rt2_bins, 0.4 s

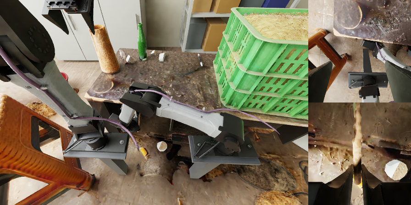R 230 152 169, 61 -14 -78, 4 -98 21, 13. L 267 279 771, 46 2 -89, 2 -100 -1, 87. Camera -176 4 917, 65 5 -76, 5 -100 -2

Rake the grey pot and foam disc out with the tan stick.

0 131 135 128 120 128 137 255 128 128 128 128 128 128 0
